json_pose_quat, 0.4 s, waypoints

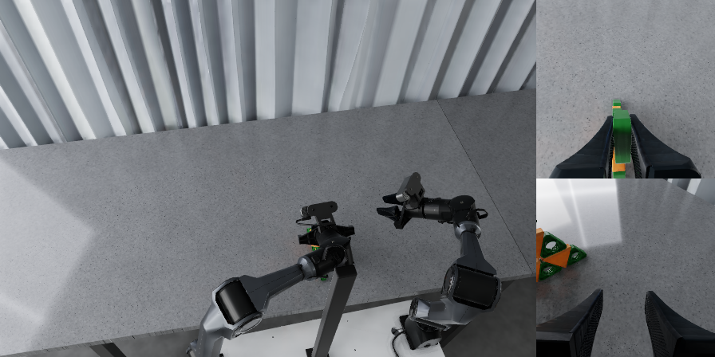R 296 -261 149, 57 61 -55, 73 -68 0, 40. L 260 -62 155, 72 -5 -70, -2 -100 4, 13. Camera -319 202 1206, 59 -12 -80, -21 -98 0
{"right": {"position": [0.296, -0.261, 0.149], "rotation": [0.191, -0.807, -0.352, -0.435], "gripper": 0.040}, "left": {"position": [0.260, -0.062, 0.155], "rotation": [0.025, 0.921, -0.003, 0.390], "gripper": 0.013}}

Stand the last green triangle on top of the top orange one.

{"right": {"rotation": [0.191, -0.806, -0.354, -0.435]}, "left": {"position": [0.257, -0.061, 0.148], "rotation": [0.016, 0.921, -0.006, 0.389], "gripper": 0.007}}
